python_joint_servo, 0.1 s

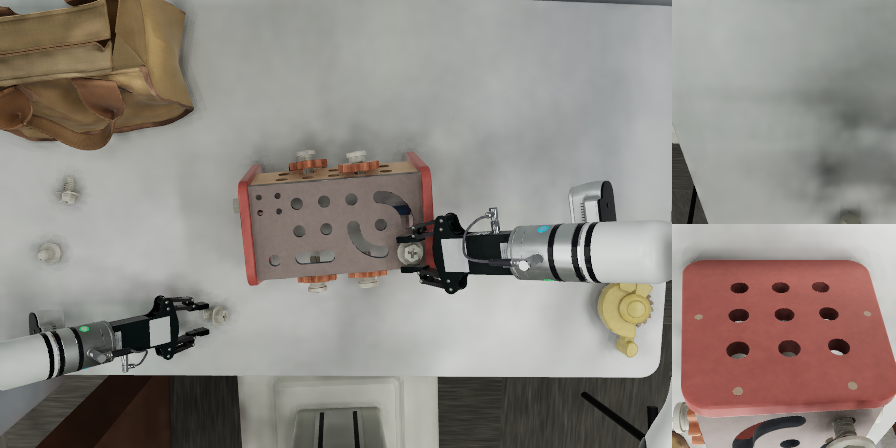R joints 53 99 -72 -42 -110 -102 -94, 366 -88 190, -13 71 -69, -99 -16 3, 31. L joints -13 -96 95 49 -90 -82 -63, 237 216 38, -1 -70 -72, 100 -1 -1, 35. Camera 489 4 858, -13 0 -99, 0 -100 0
right.servo_j([0.920, 1.733, -1.262, -0.727, -1.921, -1.780, -1.640])
right.gripper.move(0.031)
left.servo_j([-0.219, -1.668, 1.660, 0.857, -1.569, -1.427, -1.092])
left.gripper.move(0.035)

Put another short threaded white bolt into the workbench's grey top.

right.servo_j([0.909, 1.754, -1.292, -0.842, -1.956, -1.784, -1.559])
right.gripper.move(0.018)
left.gripper.move(0.036)
